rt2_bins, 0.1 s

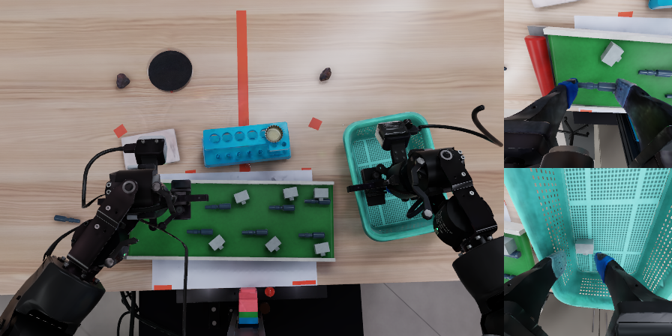R 251 -236 47, -1 11 -99, 12 -99 -11, 37. L 232 141 79, 1 0 -100, 1 -100 0, 45. Camera 159 3 856, 16 -2 -99, -3 -100 1

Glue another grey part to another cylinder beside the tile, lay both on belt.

0 128 129 128 128 128 130 151 128 128 128 128 128 128 161
